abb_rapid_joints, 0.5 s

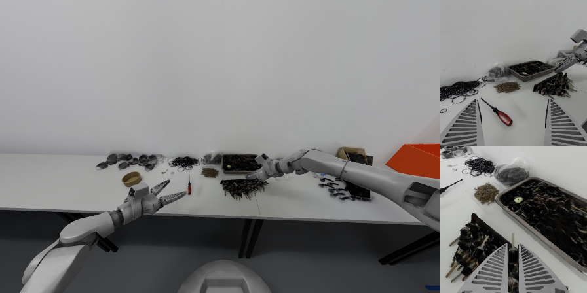R joints -2 -63 -64 -101 61 -39 11, 621 -157 80, 48 46 -75, 70 -72 1, 17. L joints 84 19 -26 -121 -16 17 -48, 474 252 153, 78 -54 -31, -57 -82 1, 119. Base. Camera 49 25 672, 84 0 -54, 0 -100 0
T_ROB_R: MoveAbsJ [-2.2,-63.4,-64.4,-101.1,61.0,-38.6,11.3], vmax, fine, tool0;
T_ROB_R: g_MoveTo 16.7;
T_ROB_L: MoveAbsJ [84.0,19.1,-26.5,-121.0,-16.4,17.0,-48.3], vmax, fine, tool0;
T_ROB_L: g_MoveTo 119.2;
Set_base [0.0,0.0,0.0];

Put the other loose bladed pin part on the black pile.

T_ROB_R: MoveAbsJ [-4.5,-66.5,-64.0,-108.2,64.0,-39.6,6.6], vmax, fine, tool0;
T_ROB_R: g_MoveTo 12.6;
Set_base [-0.2,-0.2,0.0];
